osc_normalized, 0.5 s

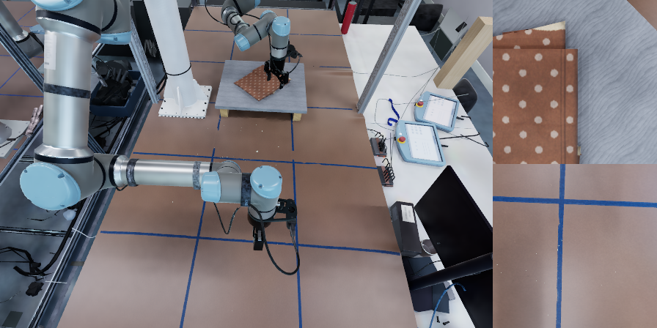R 430 -835 190, -5 -7 -100, 3 -100 7, 87. L 492 -22 158, 0 0 -100, 70 -71 0, 87. Camera 418 -1121 1002, -4 57 -82, 100 7 0

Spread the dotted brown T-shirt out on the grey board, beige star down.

[0.000, 0.000, 0.000, 0.000, 0.000, 0.000, -1.00, 0.011, 0.031, -0.035, 0.024, -0.015, -0.001, -0.09]
